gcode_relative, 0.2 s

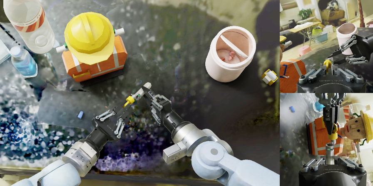R 508 -62 144, 85 41 -32, 39 -8 92, 20. L 467 -6 170, 65 -68 -33, -76 -60 -24, 14. Camera 160 19 1231, 30 -6 -95, -19 -98 0

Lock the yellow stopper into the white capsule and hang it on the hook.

T1 G91 G1 X0.0 Y0.4 Z0.2 A0.0 B0.0 C0.0 S0.0
T2 G91 G1 X-7.3 Y6.7 Z1.9 A0.0 B0.0 C0.0 S0.0
